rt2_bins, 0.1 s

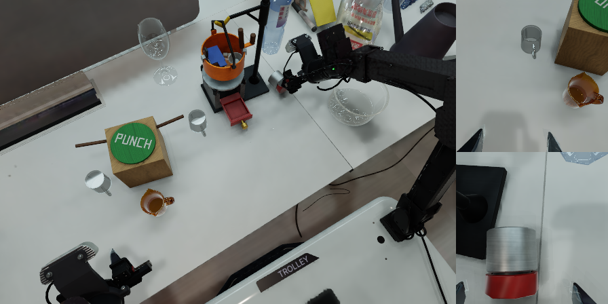R 479 -288 58, 55 23 -80, 12 -97 -19, 68. L 236 320 208, 77 3 -64, 3 -100 0, 43. Camera 117 126 771, 32 -18 -93, -48 -87 1

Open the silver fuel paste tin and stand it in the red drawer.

0 128 127 128 128 128 128 53 128 128 128 128 128 128 124
